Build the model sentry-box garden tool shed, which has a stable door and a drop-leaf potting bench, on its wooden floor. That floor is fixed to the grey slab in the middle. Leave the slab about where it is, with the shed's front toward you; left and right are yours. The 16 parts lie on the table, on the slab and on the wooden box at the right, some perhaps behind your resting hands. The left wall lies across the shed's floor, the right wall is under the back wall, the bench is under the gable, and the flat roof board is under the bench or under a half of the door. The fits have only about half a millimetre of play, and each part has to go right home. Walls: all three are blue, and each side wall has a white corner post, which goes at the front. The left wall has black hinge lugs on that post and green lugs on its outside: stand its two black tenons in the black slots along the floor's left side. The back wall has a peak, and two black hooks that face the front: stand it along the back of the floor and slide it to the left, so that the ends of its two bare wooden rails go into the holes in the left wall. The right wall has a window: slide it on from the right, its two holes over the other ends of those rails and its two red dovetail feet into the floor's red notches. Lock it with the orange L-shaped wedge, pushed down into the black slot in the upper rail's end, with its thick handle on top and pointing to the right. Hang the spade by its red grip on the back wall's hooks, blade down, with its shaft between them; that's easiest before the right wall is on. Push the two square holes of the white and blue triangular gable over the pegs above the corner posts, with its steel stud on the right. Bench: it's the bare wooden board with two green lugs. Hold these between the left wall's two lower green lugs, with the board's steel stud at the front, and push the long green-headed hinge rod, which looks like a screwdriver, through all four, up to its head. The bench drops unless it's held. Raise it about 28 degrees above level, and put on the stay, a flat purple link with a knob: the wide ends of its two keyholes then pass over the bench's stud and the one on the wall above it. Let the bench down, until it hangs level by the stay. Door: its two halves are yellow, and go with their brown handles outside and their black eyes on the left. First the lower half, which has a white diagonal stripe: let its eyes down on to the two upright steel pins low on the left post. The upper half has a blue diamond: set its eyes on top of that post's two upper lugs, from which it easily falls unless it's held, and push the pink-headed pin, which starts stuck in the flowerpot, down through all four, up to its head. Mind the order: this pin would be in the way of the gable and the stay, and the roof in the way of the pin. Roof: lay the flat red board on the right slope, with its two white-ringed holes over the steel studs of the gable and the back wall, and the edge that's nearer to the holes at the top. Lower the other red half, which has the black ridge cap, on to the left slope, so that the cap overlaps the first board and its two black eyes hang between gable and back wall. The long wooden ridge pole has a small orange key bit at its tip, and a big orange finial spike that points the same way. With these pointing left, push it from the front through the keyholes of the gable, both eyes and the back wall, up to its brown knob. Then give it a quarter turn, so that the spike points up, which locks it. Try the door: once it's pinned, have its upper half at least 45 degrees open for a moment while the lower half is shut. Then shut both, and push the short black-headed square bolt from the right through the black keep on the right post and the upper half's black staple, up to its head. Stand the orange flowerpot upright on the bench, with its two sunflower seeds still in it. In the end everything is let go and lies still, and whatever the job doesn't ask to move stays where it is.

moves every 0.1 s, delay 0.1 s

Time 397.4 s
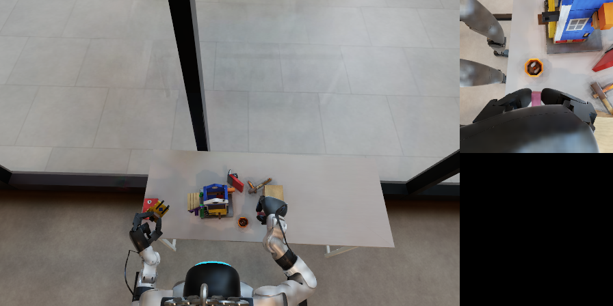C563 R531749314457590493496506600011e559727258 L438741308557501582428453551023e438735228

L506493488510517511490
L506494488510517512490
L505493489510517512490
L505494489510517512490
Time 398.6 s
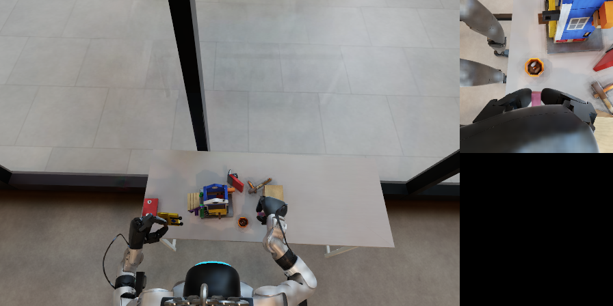C563 R531749314457590492496507600011e559727258 L449732300594515530496415553023e427729238

L503497493508514515490
L503497494508514515490
L503497494508514515490
L504498494508513515490
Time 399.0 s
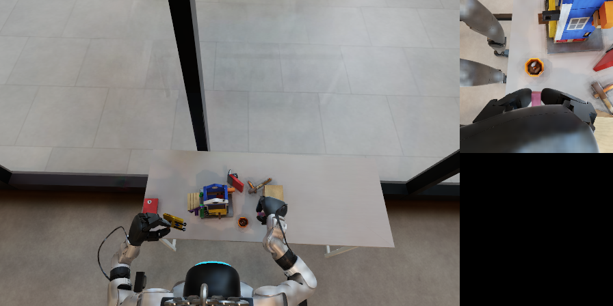C563 R531749314457590492496507600011e559727258 L452731298595529514521411541023e424727243

L503498495509512516490
L503498496509512516490
L502497497509511516490
L499498498506506510490
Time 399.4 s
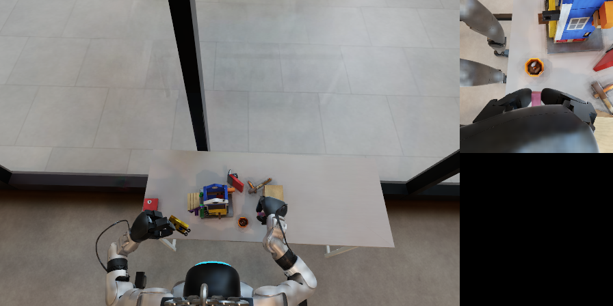C563 R531749314457590492496507600011e559727258 L455730296589546500545414526023e423725248

L500498498506506510490
L502496499507507511490
L501495500507506510490
L502496500507506510490
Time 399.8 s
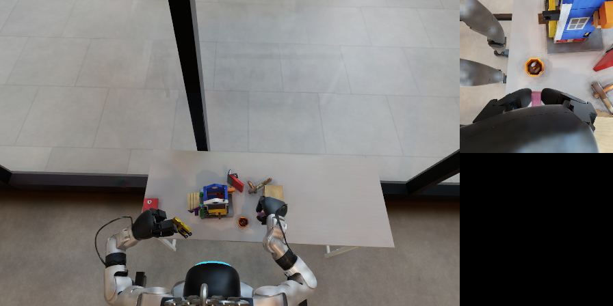C563 R531749314457590492496507600011e559727258 L457730295581558495558420514023e422723251

L503497499507507511490
L502497500507506510490e494489506
L499497500504503505490e494491503
L497498502
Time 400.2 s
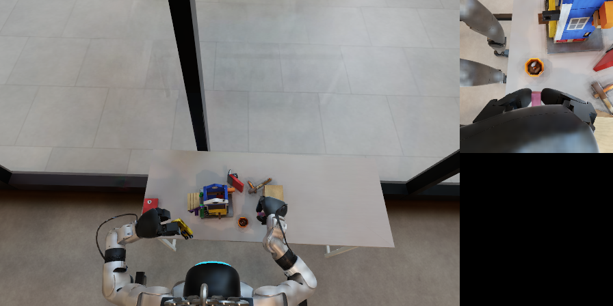C563 R531749314457590492496507600011e559727258 L459730294572569492569428502023e421721254

L498496503501498498490
L497495503501497498490
L496495503501497498490
L497495503501498498490
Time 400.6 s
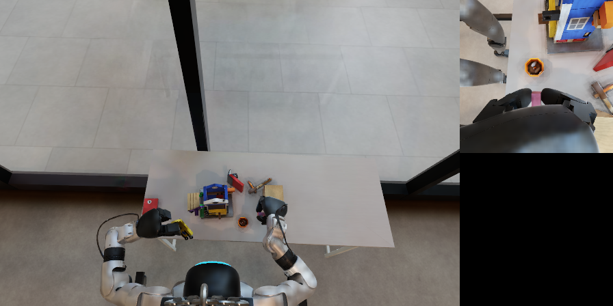C563 R531749314457590492496507600011e559727258 L459730294571570491570429501023e420720254

L498496502
L498498501
hold
hold
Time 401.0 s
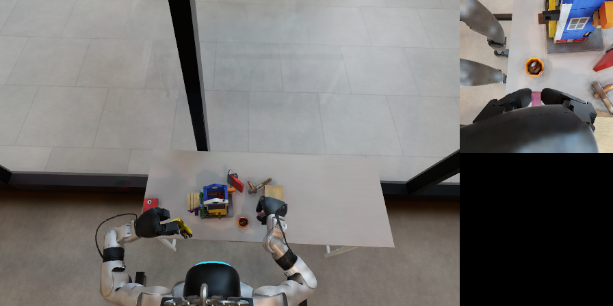C563 R531749314457590492496507600011e559727258 L458729294572569493569428501023e420720254

hold
L503500499503504506490
L507500498507508512490
L510502497510512518490
L511504497510512520490
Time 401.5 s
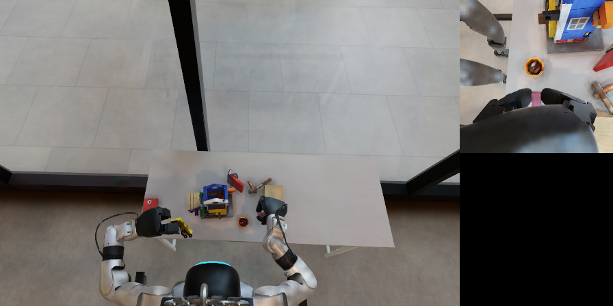C563 R531749314457590492496507600011e559727258 L459728294567574493574433494023e420718255

L510504497510512520490
L510504497510512520490
L510505498510511520490e496485510
L510505498511511520490e496484509
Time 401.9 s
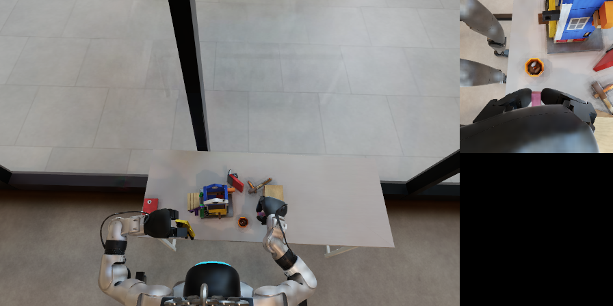C563 R531749314457590492496507600011e559727258 L463728293548588495584452475023e420715259

L510506498511510519490
L512506498511510518490
L510506499512509519490
L510506500512509520490
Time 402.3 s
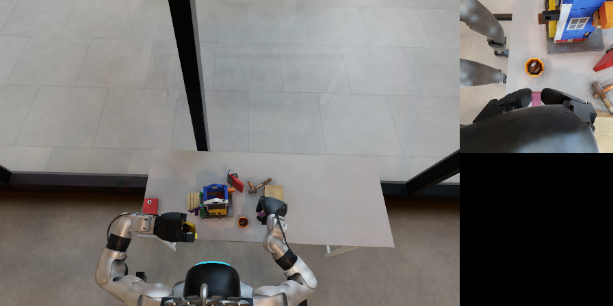C563 R531749314457590492496507600011e559727258 L467729293528596503588476459023e419711262

L509507500512509519490
L509507501513509519490
L509507501513508519490
L510507501514508519490e505491514
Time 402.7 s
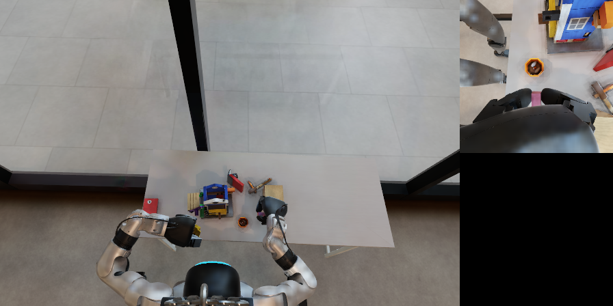C563 R531749314457590492496507600011e559727258 L470731292508598517585502447023e420708267

L509508501514508518490
L509509502514508518490
L509508503515507518490
L509508503515507518490
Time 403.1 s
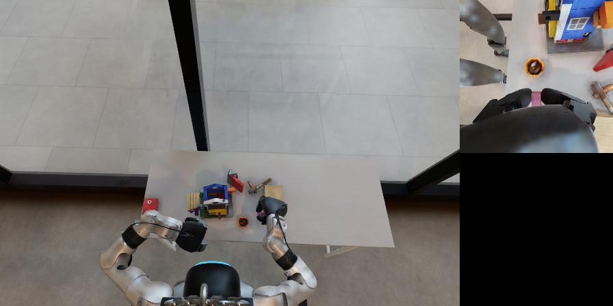C563 R531749314457590492496507600011e559727258 L473732293490594533576528441023e423706271

L508508503516507518490
L508509503516507517490
L508509504517507517490
L509508505518507517490
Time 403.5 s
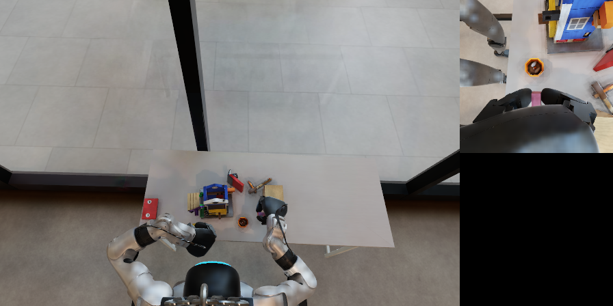C563 R531749314457590492496507600011e559727258 L476735293477583550562553442023e427706277

L509508506518507517490
L508508506518507516490
L508509506519507516490
L508509506520507515490
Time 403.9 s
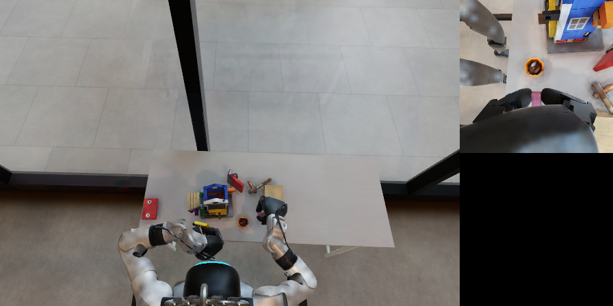C563 R531749314457590492496507600011e559727258 L480738294468567568545573449023e434707282

L509509507520508515490
L509508508521508515490
L509508509521508514490
L508509509521507514490
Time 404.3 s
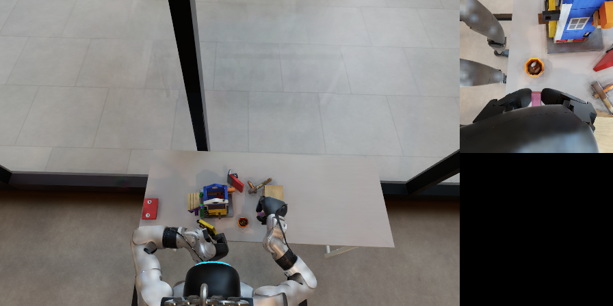C563 R531749314457590492496507600011e559727258 L483742294467546582527588461023e442710284

L508509510522507514490
L508510510522508513490
L505506508516506509490
L505506507514505507490
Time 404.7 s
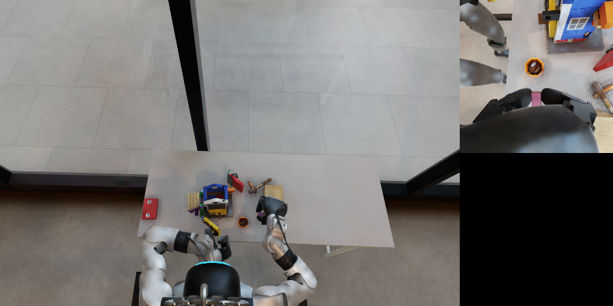C563 R531749314457590492496507600011e559727258 L486746296470523593511597479023e449713285

L505505507512504506490
L506506507512505505490
L505504506511504504490
L505504506509504504490
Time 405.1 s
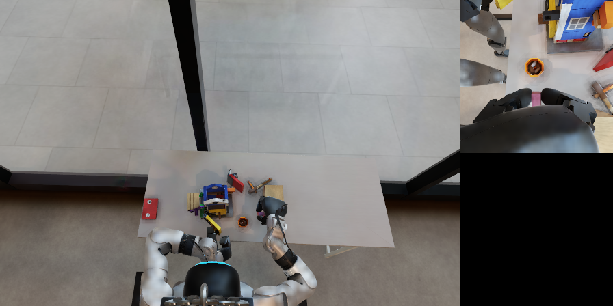C563 R531749314457590492496507600011e559727258 L486748298473510596503599490023e451715285

L505504507508503503490
L504504508507503503490
L503502506506503501490
L503500503505502500490
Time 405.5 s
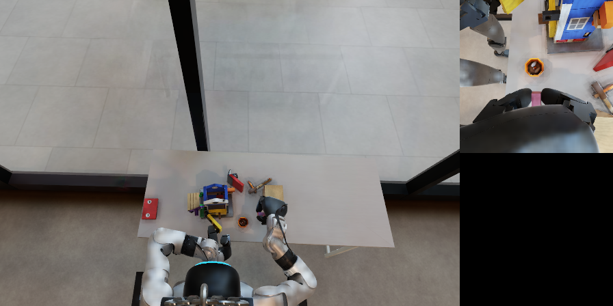C563 R531749314457590492496507600011e559727258 L487750300475504597499600496023e453716284

L504498501503502499490
L504498501503501499490
L504498501503501499490
L504498501503501499490
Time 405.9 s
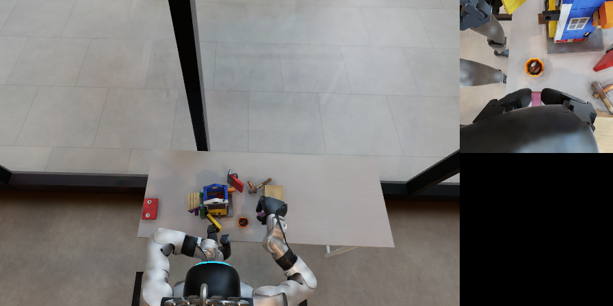C563 R531749314457590492496507600011e559727258 L487751300475502597498600497023e453716284

L502498501
hold
hold
hold
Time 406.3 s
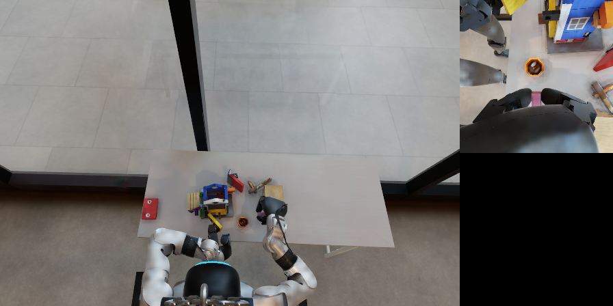C563 R531749314457590492496507600011e559727258 L487750301476500597499600499023e453716284

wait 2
L500500500500502501490
L499500501500503501490
L499500501499503501490
hold
L499499502
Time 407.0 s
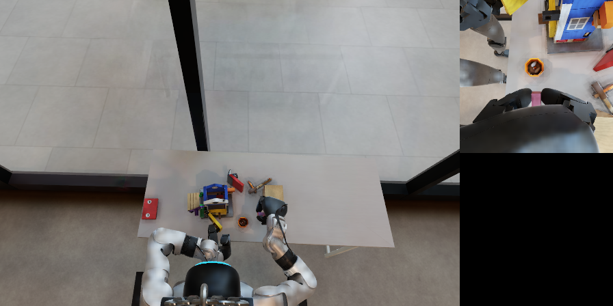C563 R531749314457590492496507600011e559727258 L487750301478500598498600499023e453716284

L499499505
L498499507
L498499508
L497499508
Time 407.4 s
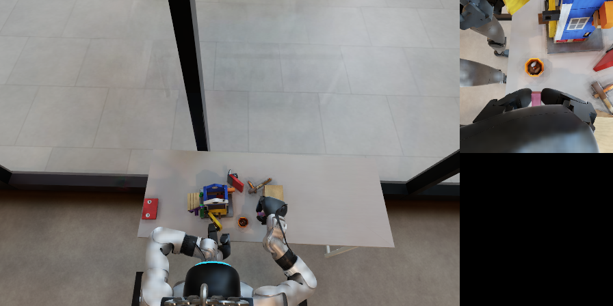C563 R531749314457590492496507600011e559727258 L487750302479501598498600498023e452715285

L497499508
L498499506
L499499504
L500499503
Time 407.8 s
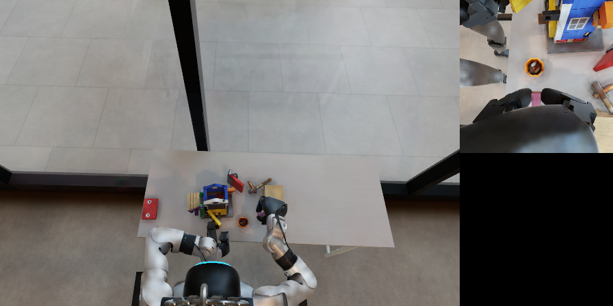C563 R531749314457590492496507600011e559727258 L486750303479501598498600498023e451714285

L500500502
L500501502
L500501502
hold
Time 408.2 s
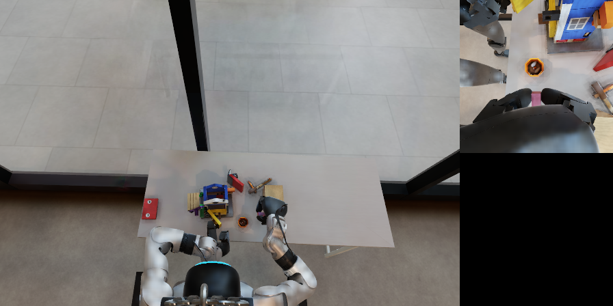C563 R531749314457590492496507600011e559727258 L487750304479501598498600499023e451714285

hold
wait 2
L499500501
L498499501
L498499501
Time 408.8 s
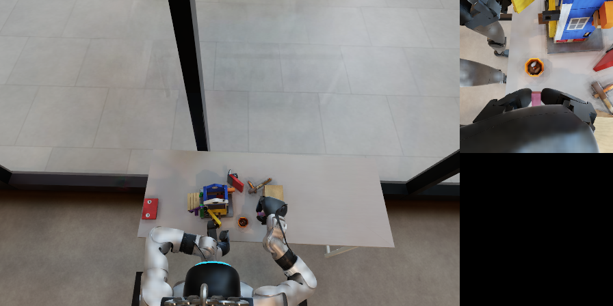C563 R531749314457590492496507600011e559727258 L486751304479500598498600499023e451714285

hold
hold
hold
R486485493501492501493
R472471486501485501493
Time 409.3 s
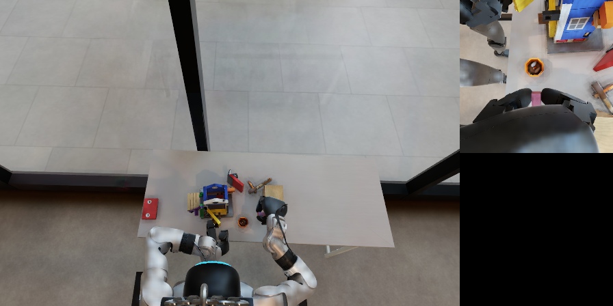C563 R530749313457590492496507600011e559726259 L486751305479501598498600499023e451714285

R461462484503479501493
R459464485503477501493
R460470487502477500493
R461473489502477498493
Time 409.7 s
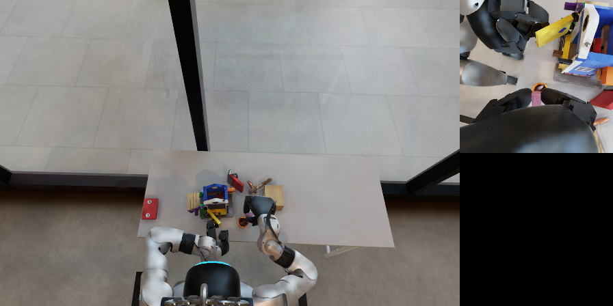C563 R517737310458589485472503596011e559723265 L486750304479501598498600499023e451714285

R462478490502477497493
R463481491503477497493
R465485493503477496493
R466488495502477495493
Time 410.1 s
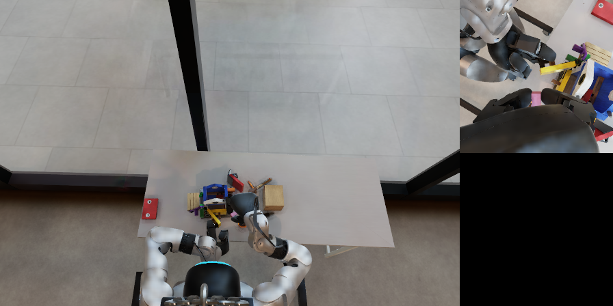C563 R502727307466592478443498582011e553718275 L486750305479501598498600499023e451714285

R468492499503477494493
R470494501503477494493
R471499503504478493493
R473501505505478492493
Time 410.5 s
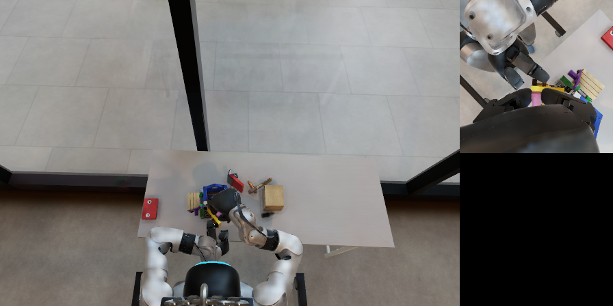C563 R493724307478594475425500566011e547715281 L486750305479501598498600499023e451714285

R474506508505479492493
R478508509505480492493
R484507507503486494493
R489507508503489495493
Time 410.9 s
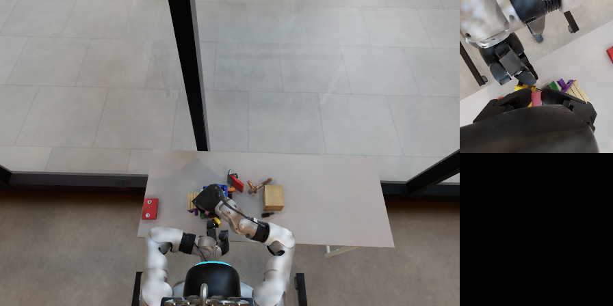C563 R484726309492597478412504547011e542713285 L486750305479501598498600499023e451714285

R490506508502491497493
R491505508502492497493
R492504506502493498493
R495501504502496499493
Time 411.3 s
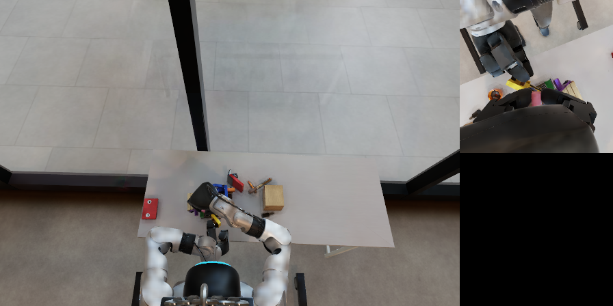C563 R481729312500598480408507537011e539712286 L486750305479501598498600499023e451714285

R496501503
R497502503501498500493
R497503504
R497504504
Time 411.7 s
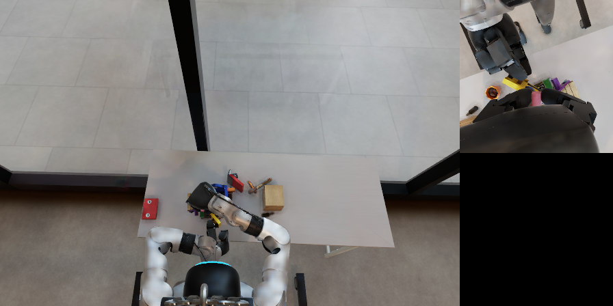C563 R481731312502598481406508534011e538712286 L486750305479501598498600499023e451714285

R497501503
R498499502
R498498501
R498498501
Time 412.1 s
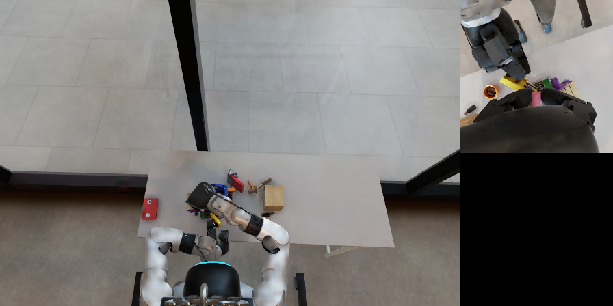C563 R480733313502598481406508534011e538712286 L486750305479501598498600499023e451714285

R498497501
R499497501
R499497501
R499497501
R499498501
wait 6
R500499500
R501498500
hold
hold
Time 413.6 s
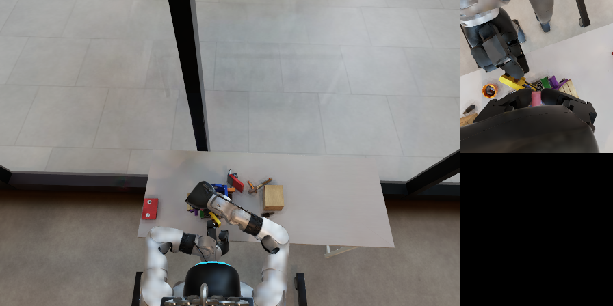C563 R480732313501598482406507534011e538712287 L486750305479501598498600499023e451714285

R501500500
R501501500
R501502500
R501503500
R501504500
R501506500
R501507500
R501507500
R501507500
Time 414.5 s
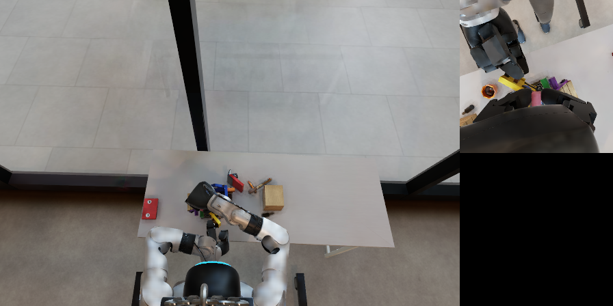C563 R480732313501598482406507533011e538712286 L486750305479501598498600499023e451714285

R501507501
R501507501
R501508500
R501508500
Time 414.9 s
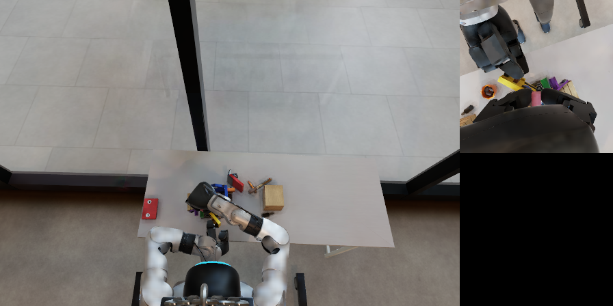C563 R480734313501598481406507534011e538712286 L486750304479501598498600499023e451714285

R500507500
R500507500
R500507500
R500506500
